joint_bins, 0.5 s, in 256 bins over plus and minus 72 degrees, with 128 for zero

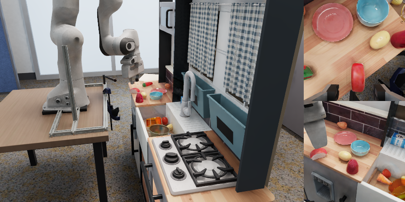R joints 22 8 -4 -163 -28 172 127, 324 135 72, 5 -7 -100, -58 -82 3, 46. Camera 166 -1171 494, 18 90 -39, 98 -20 -1

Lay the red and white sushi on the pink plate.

128 128 128 128 128 128 128 158
